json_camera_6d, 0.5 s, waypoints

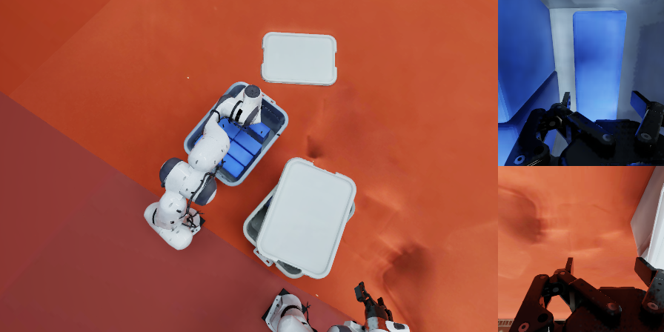R 499 511 915, 33 -23 91, -77 -63 12, 88. L 18 -261 1284, 1 16 99, 62 -77 12, 88. Camera 1394, 0 -16 -99
{"right": {"position": [0.499, 0.511, 0.915], "rotation": [-0.544, 0.744, 0.388, -0.771, -0.626, 0.118], "gripper": 0.088}, "left": {"position": [0.018, -0.261, 1.284], "rotation": [-0.781, -0.615, 0.106, 0.624, -0.772, 0.120], "gripper": 0.088}}

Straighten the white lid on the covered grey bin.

{"right": {"position": [0.498, 0.496, 0.923], "rotation": [-0.441, 0.830, 0.342, -0.851, -0.508, 0.136], "gripper": 0.088}, "left": {"position": [0.019, -0.263, 1.142], "rotation": [-0.806, -0.584, 0.096, 0.592, -0.795, 0.133], "gripper": 0.087}}
